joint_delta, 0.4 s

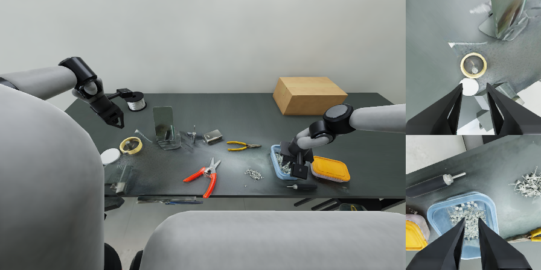R joints -68 61 -89 -93 -42 -34 -42, 397 -261 44, 0 1 -100, 32 95 0, 23. L joints -57 64 -52 -86 24 52 -55, 520 400 154, 14 -11 -98, -64 -77 0, 41. Torso joints 567. Base. Camera 65 59 561, 69 1 -72, 0 -100 -1

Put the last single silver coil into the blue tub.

R443534463365608637414501 L500500500500500500500501 B500500500
